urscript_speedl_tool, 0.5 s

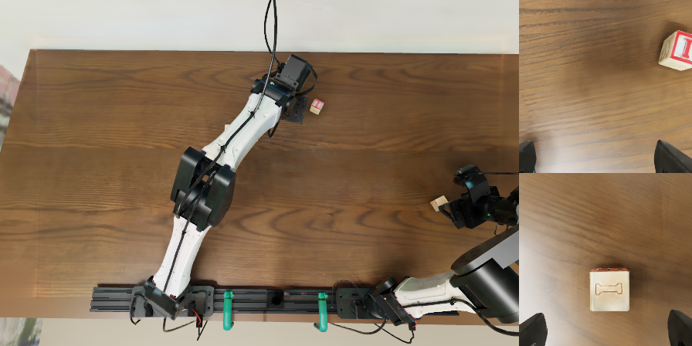R 495 823 210, -18 92 35, 90 1 43, 70. L 66 795 467, 13 90 42, 97 -3 -24, 69. Camera 896, 0 94 33, 100 0 0

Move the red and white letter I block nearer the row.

speedl(in_tool([0.000, 0.000, 0.000, 0.00, 0.00, 0.00]), a=5) # right
rq_move(60) # right
speedl(in_tool([0.009, 0.074, 0.051, -0.08, 0.28, 0.15]), a=5) # left
rq_move(60) # left
